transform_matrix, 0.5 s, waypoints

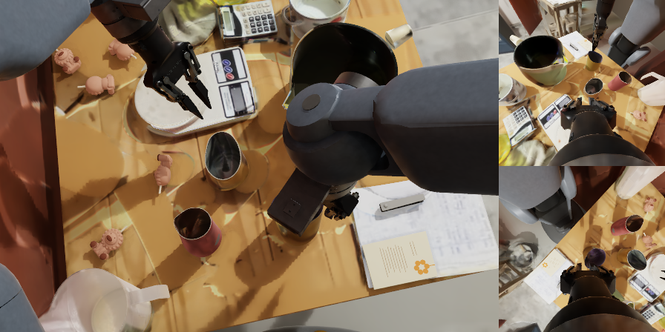R 335 -4 106, 0 3 -100, 54 84 3, 23. L 498 189 117, -31 -36 -88, -86 50 10, 22. Camera 145 1 856, 32 14 -94, 5 -99 -13
right matrix: -0.842 0.540 0.001 0.335 0.540 0.841 0.032 -0.004 0.016 0.028 -0.999 0.106; gripper: 0.023
left matrix: -0.401 -0.861 -0.312 0.498 -0.790 0.497 -0.358 0.189 0.463 0.104 -0.880 0.117; gripper: 0.022

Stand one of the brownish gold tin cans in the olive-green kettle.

right matrix: -0.842 0.539 0.005 0.333 0.539 0.842 0.025 -0.004 0.009 0.024 -1.000 0.070; gripper: 0.013
left matrix: -0.401 -0.861 -0.313 0.498 -0.791 0.497 -0.356 0.189 0.462 0.105 -0.880 0.117
